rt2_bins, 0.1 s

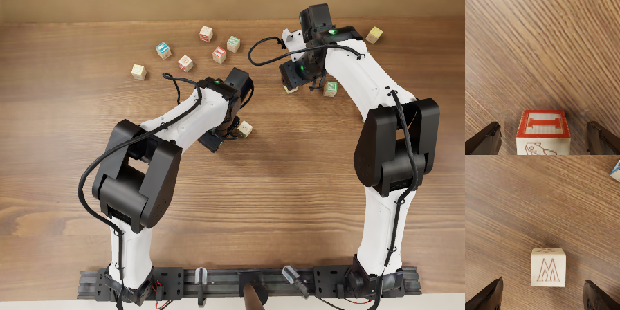R 515 -134 68, 30 14 -94, 42 -91 0, 55. L 365 81 23, 9 14 -99, 78 -62 -1, 55. Camera 65 30 786, 31 1 -95, -1 -100 -1

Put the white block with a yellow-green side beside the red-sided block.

0 130 128 119 128 128 128 98 128 128 131 128 127 127 97
